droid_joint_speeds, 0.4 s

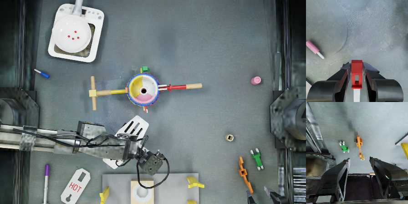R joints 65 6 24 -19 83 -30, -207 -296 93, 48 12 -87, -22 98 1, 43. L joints -9 15 13 2 64 26, -50 87 55, 4 4 -100, 80 -60 0, 17. Camera 0 7 849, 7 0 -100, 0 -100 0

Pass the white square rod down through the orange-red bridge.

[-0.06, 0.13, 0.30, -0.13, -0.44, -0.03, 0.29, 0.00, 0.00, 0.00, 0.00, 0.00, 0.00, 0.97]
